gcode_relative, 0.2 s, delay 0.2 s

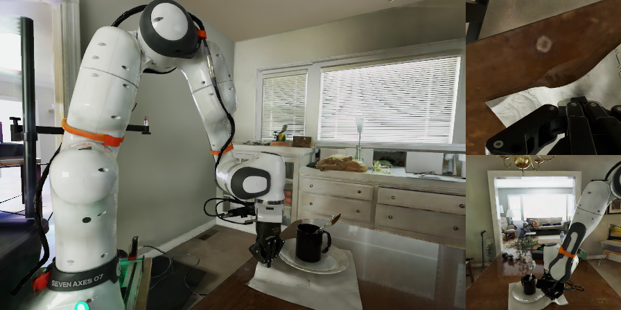R 443 63 16, -2 -1 -100, 93 38 -2, 3. Camera 173 -535 410, 26 96 -8, 97 -26 2

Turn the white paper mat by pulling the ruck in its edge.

G91 G1 X0.0 Y5.2 Z0.1 A0.0 B0.3 C-1.7 S0.0
